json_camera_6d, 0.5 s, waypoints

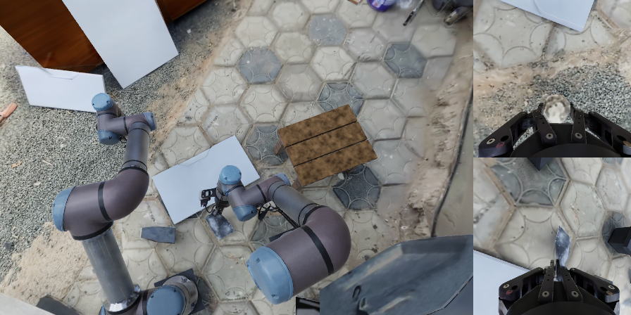R -75 236 1249, -18 57 80, -51 64 -57, 6. L -519 -113 1388, 0 33 94, -65 72 -25, 59. Camera 1343, 0 -32 -95
{"right": {"position": [-0.075, 0.236, 1.249], "rotation": [0.842, 0.512, -0.172, -0.508, 0.643, -0.574], "gripper": 0.006}, "left": {"position": [-0.519, -0.113, 1.388], "rotation": [0.761, 0.613, -0.213, -0.649, 0.718, -0.252], "gripper": 0.059}}

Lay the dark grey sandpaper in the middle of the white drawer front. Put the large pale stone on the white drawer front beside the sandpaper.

{"right": {"position": [-0.075, 0.216, 1.187], "rotation": [0.842, 0.512, -0.171, -0.508, 0.643, -0.573], "gripper": 0.000}, "left": {"position": [-0.519, -0.118, 1.375], "rotation": [0.761, 0.614, -0.209, -0.648, 0.719, -0.249], "gripper": 0.019}}
